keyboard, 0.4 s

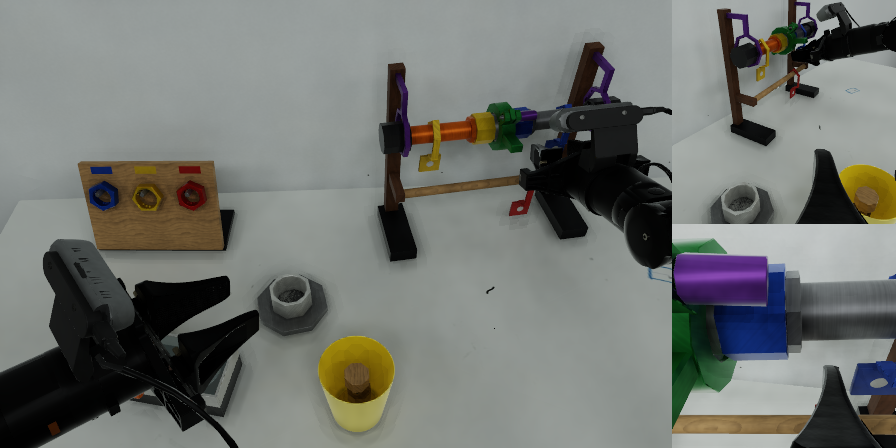R 258 451 560, -13 32 94, 99 1 13, 41. L -103 377 278, 77 17 61, 62 0 -78, 39. Camera 579, -3 71 70, 100 4 0

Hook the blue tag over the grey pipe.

R> d2 f2 s17
